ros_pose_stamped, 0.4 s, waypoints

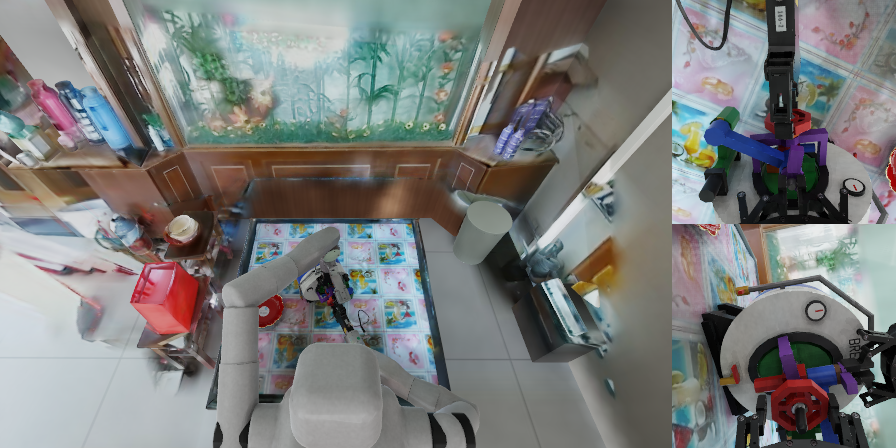R 453 20 108, 89 45 -2, 9 -12 99, 57. L 498 44 174, 0 -2 -100, -44 90 -1, 9. Camera -72 14 1237, 64 0 -77, 2 -100 1
right_pose: {position: {x: 0.4528, y: 0.0200, z: 0.1084}, orientation: {x: 0.419, y: 0.579, z: 0.622, w: 0.320}}
right_gripper: {position: 0.0569}
left_pose: {position: {x: 0.4985, y: 0.0435, z: 0.1742}, orientation: {x: 0.226, y: -0.974, z: 0.007, w: 0.003}}
left_gripper: {position: 0.0092}

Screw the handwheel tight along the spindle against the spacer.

right_pose: {position: {x: 0.4538, y: 0.0211, z: 0.1099}, orientation: {x: 0.422, y: 0.578, z: 0.622, w: 0.317}}
right_gripper: {position: 0.0104}
left_pose: {position: {x: 0.4989, y: 0.0438, z: 0.1741}, orientation: {x: 0.227, y: -0.974, z: 0.007, w: 0.003}}
left_gripper: {position: 0.0000}
